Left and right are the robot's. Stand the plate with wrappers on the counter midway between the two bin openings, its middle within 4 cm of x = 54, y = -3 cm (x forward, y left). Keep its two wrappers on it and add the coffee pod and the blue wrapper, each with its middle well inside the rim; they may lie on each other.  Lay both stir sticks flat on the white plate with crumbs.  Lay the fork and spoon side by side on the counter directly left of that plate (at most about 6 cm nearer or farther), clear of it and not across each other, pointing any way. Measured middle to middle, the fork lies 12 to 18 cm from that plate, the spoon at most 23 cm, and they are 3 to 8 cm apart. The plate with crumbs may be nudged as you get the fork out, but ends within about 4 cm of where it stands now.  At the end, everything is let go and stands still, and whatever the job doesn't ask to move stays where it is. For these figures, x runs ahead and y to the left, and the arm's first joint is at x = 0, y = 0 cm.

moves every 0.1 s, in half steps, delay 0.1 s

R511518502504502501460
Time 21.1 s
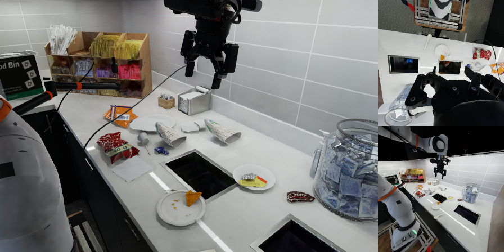C526 R507545393481598500434487574088e423477322

R521536506509506504460
R536560510517510505460
R545576514522512508460
R543572510522512508460
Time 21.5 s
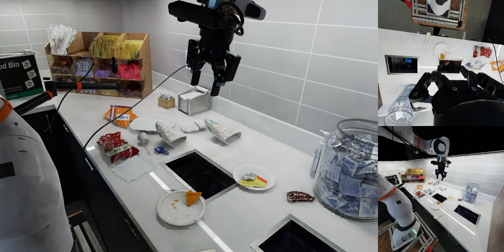C526 R511552394480598506437483576058e425477323

R543576512522512508461
R545576514524512508470
R548578516526512507479
R550580515526512507488
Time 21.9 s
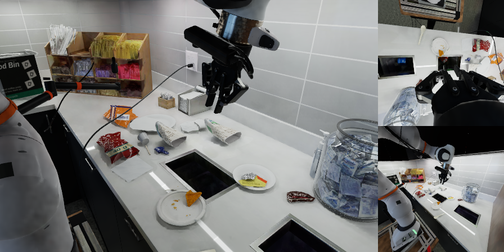C526 R517563395477596517443472578022e430476325

R552582515526514507500
R554582515526514507500
R554584515526514507500
R555584514526514507500
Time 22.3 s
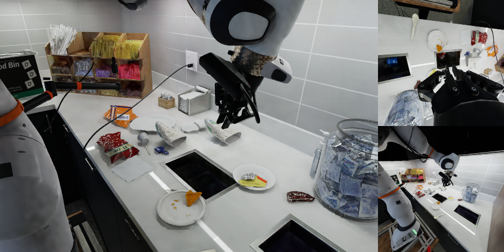C526 R524576397474592530451461578019e437477329

R555582514526514507500
R557582514526514507500
R557584514525514505500
R559582513523512506500
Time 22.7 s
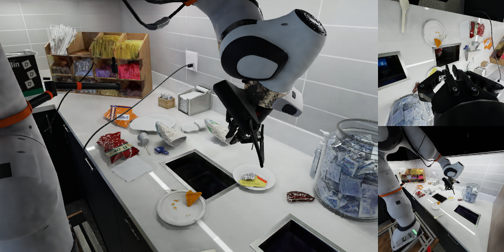C526 R531588399473586543459449576019e447478334

R562582515523512506500
R566582516523514506500
R570580518523514504500
R572582517523514504500
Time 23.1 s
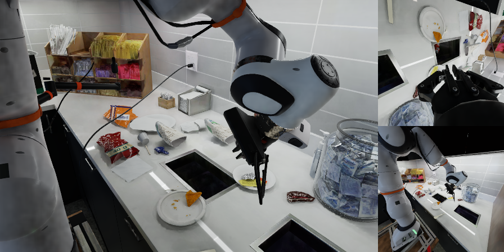C526 R537601400473579555467439572019e458482340

R574584517523514504500
R574582517523514506500
R575582519525512505500
R573580521528512507500
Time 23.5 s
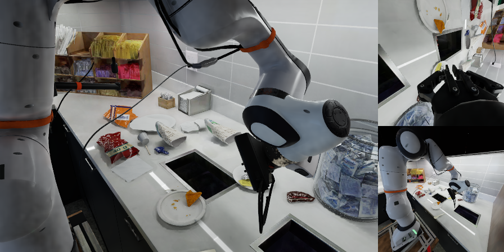C526 R545613402475572565475431568019e470488346

R573578523528512507500
R573570523525510505500
R571558523523510506500
R565544523521508504500
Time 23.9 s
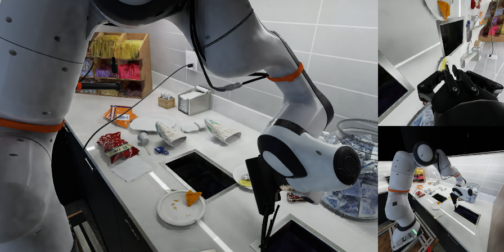C526 R553625403477564573482423562019e482497349

R559530522519506503500
R548520518516504501500
R542512517514504501500
R537506515514504499500
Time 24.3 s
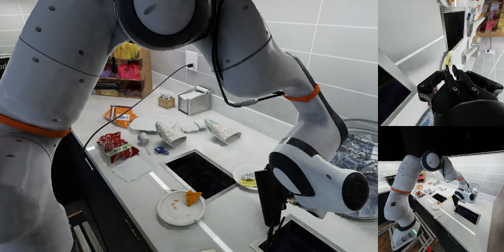C526 R558630405478559578486419558019e489504350

R535504514512504500500
R533504512512502500500
R531504513512502500500
R531504513512502500500
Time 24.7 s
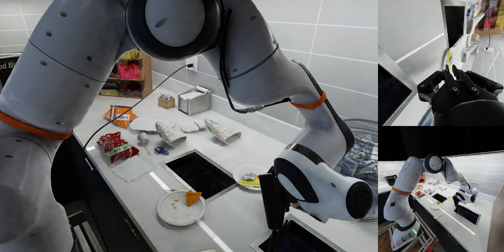C526 R561632406479557580488418556019e492507350

R528502511510502500500
R522500510510502498500
R518496509508502499500
R514492508508500499500
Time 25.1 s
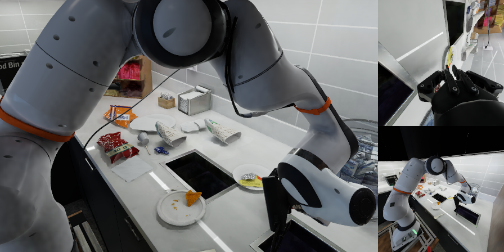C526 R563633406480555581489417554019e493509350

R514490508508500499500
R513490506508500499500
R511492506506500499500
R511492506506500499500
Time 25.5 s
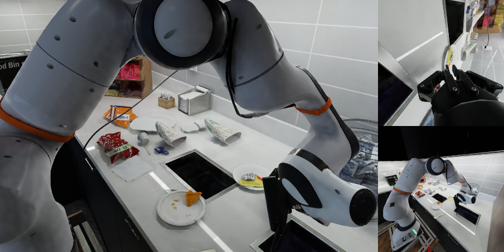C526 R563633406479555581488417554019e494510350

R511494506506500499500
R511494506506500499500
R511494506506500499500
R511494506506500499500
R511492506506500499500
R509494504
R507496503
R505498503
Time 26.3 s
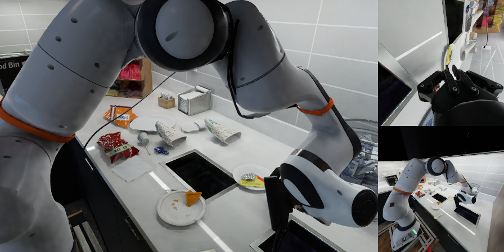C526 R564633407479554582488416553019e494510350

R503498504
R503496504
R502496502
R504496501
R502496502
R502496502
R502496502
R502496502
R502498502
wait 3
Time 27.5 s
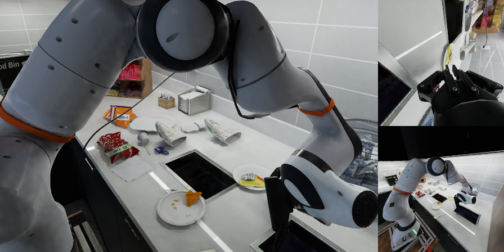C526 R564633407480553582488415552019e495511350

hold
R501512506
R499526508
R498538511
R498548513
R501544516
R501540518
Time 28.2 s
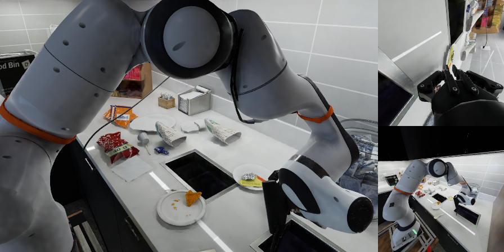C526 R563638409479552583488415551019e496514350

R504528520
R504520522
R505512515
R503508514495502497500
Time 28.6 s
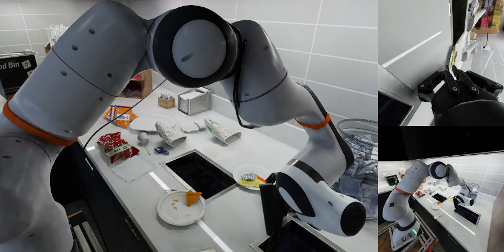C526 R563640412478551583489414550019e497516351

R503508514495502497500
R501508514493502497500
R499510516493502497500
R499510518493502497500
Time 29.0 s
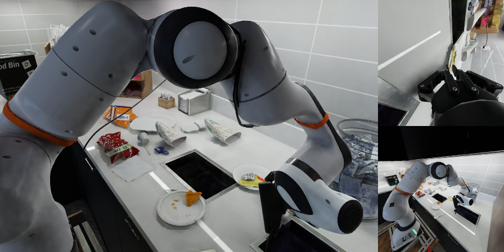C526 R563640414479551584489414549019e497516352

R499510516493502497500
R498510511493502497500
R499510504493502497500
R500510502494502499500
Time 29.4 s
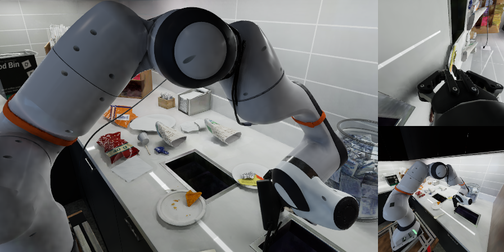C526 R562640416479551584488414549019e497516353

R500510500494502499500
R500510500494502499500
R502510500494502499500
R502508500494502499500
R502508500494502499500
R502508500494502499500
R502508500494502499500
R502508500494502499500
R500506500494502499500
R498504500
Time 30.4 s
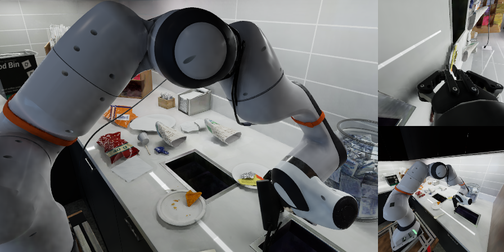C526 R563641416480552583488414550019e497516353

R498504500
R498504498
R497504496
R497504496
R497504496
R497504496
R497504496
R497504496
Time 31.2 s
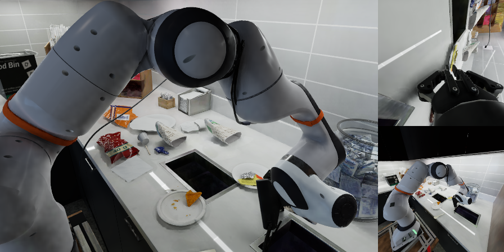C526 R563641417480552583488415551019e497516353

R495504497
R495504497
R495504495
R495504495
R495504495500500500481
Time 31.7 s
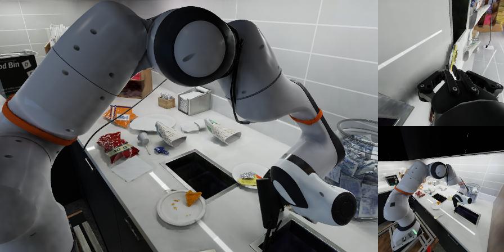C526 R563641417480553583488415552019e497516354

R495504495500500500481
R495502497500498500483
R494496499502498500491
R494498499502498500493
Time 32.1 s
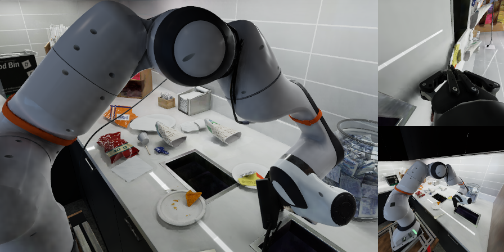C526 R563642416481554582488416552007e497516354

R494498499502498500493
R494498499502498500493
R494498499
R494498499
R494498499
R494498499
R494488499508498501493
R494480501515498503493
R496468501523498504493
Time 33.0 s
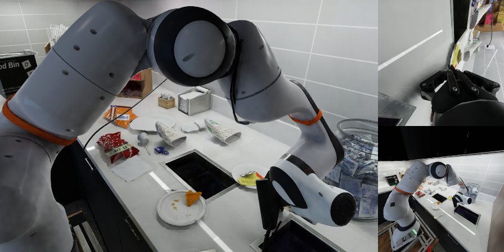C526 R562642416480553583489415552006e497516353

R500458500530500507494
R506450499534500506494
R508448501538500507495
R509440496534500506496
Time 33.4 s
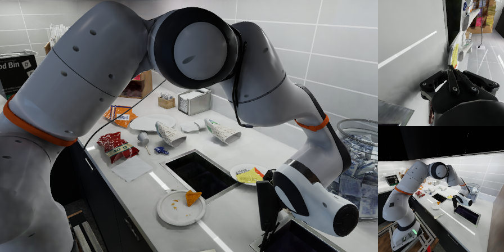C526 R561637416478542588492409541004e498516350

R509432494531500504496
R503430471523500502496
R495428450516500499496
R492434447512500498496
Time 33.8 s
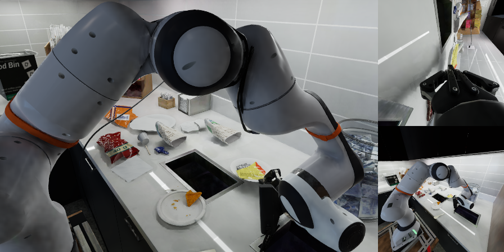C526 R561631413478533592494406532004e499516346

R479444431508500499496
R469456418506498499496
R461464410506496499496
R460468404506496499496
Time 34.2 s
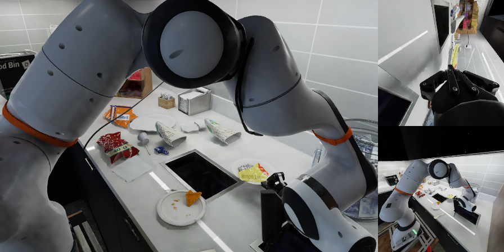C526 R558628402479532593494405531004e498513342

R460470404506496499496
R464470413506496499496
R464476415506496499496
R467482419506496499496
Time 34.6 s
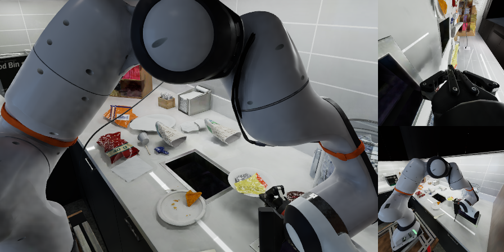C526 R553628388479531593494405531004e497510337

R475484440504496499496
R483500462504496499496
R489512482504496499496
R493512493504494499497
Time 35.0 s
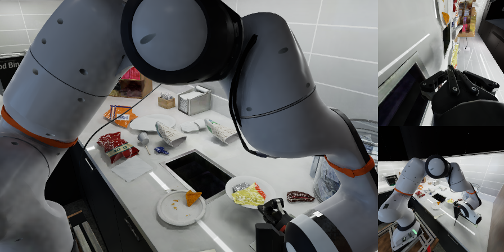C526 R550630381480531593495405531004e497510334

R497516496497494496497
R501518496491494496497
R504522497482494493497
R504524499479494494497
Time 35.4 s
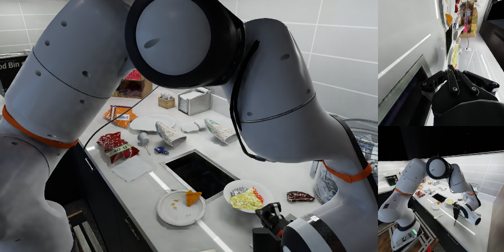C526 R550634380480534592494406534004e498511335

R502516500480494493497
R500510500483496495497
R499504496483496495497
R501502494483498495497
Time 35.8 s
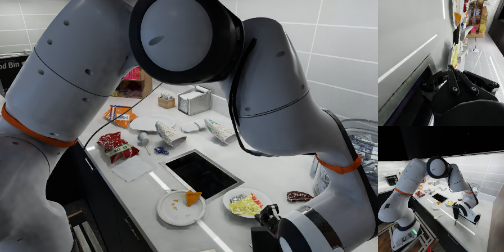C526 R550638381479542588491409541004e497510337

R501502492485498497497
R501508492483498497497
R500516490481498497497
R500516490484498499496
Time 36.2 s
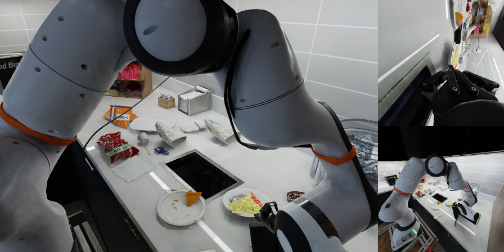C526 R550638381481546587489411545004e495509338

R501514492486498499496
R501512492488498500496
R501510492490498502496
R501510492490498502496
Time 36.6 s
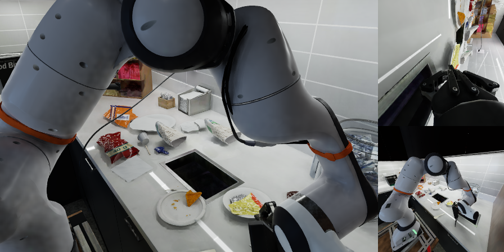C526 R550638381481548586488412547004e495508339

R501510492490498502496
R501510492490498502496
R501510492490498502496
R501510492490498502496
R501510492490498502496
R501508492492498501496
R501504494
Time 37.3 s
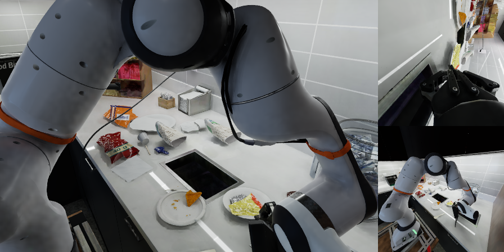C526 R550639381481551584488414549005e494508339

R501502494
R501502494
R501502494
R501502494
R501500496
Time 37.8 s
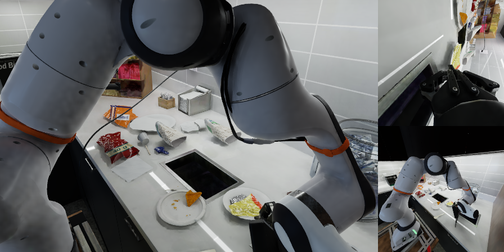C526 R550640380480552583488414550005e494507339

hold
hold
hold
hold
R502498502502500500514
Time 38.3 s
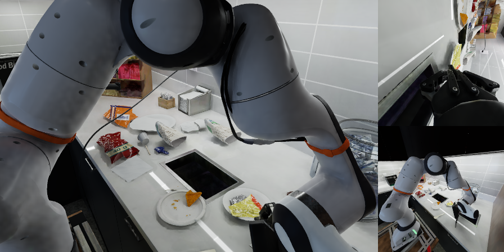C526 R550640380480552583488415551005e494507339

R502498502502500500510
R502498502502500500510
R501494506
R501492508
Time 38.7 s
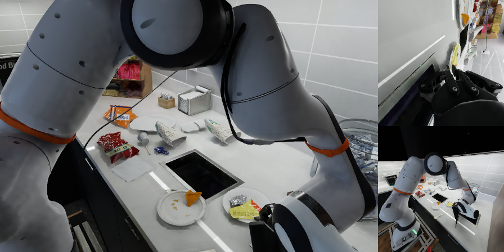C526 R550641379480553582488415552014e494507339

R501492508
R501492508
R501492508
R501492508
R503494506
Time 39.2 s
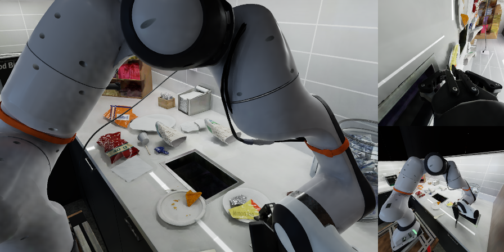C526 R549640379479552583488415551014e494507339

R505496503
R505496503
R508494490
R512494475
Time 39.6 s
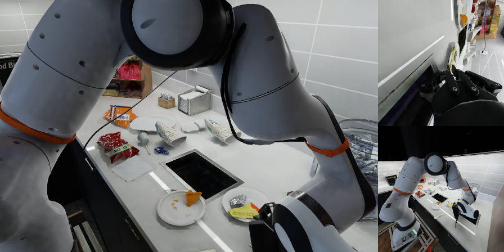C526 R549640380479552583488415551014e494507339

R514486465
R517480458
R512460465496498499500
R506442477489498496500
